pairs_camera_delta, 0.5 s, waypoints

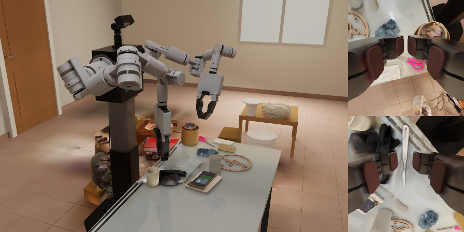R -61 219 1776, -1 94 35, -31 -33 89, 41. L 177 16 2057, -21 98 0, -76 -16 63, 21. Camera 895, 0 -94 -34

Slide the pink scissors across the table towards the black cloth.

R: position x=+0 y=+0 z=+0 grip=-1 | L: position x=+28 y=+4 z=+1 rotation rx=+4.9 ry=+6.1 rz=-3.8 grip=-2
